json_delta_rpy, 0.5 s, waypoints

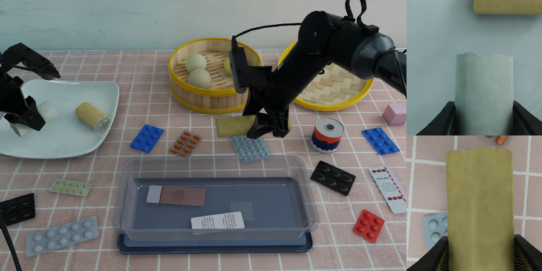R 483 -63 67, 13 37 -92, 98 9 17, 40. L 499 357 75, 25 -23 -94, -67 -74 0, 34. Camera 19 40 526, 69 -2 -73, -2 -100 0

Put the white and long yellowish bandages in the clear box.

{"right": {"position": {"x": -91.9, "y": 96.4, "z": 43.3}, "rotation": {"roll": -0.6, "pitch": 1.7, "yaw": -4.7}, "grip": 0.00}, "left": {"position": {"x": -10.3, "y": -14.8, "z": 4.8}, "rotation": {"roll": -0.3, "pitch": 0.2, "yaw": -0.8}, "grip": 0.00}}
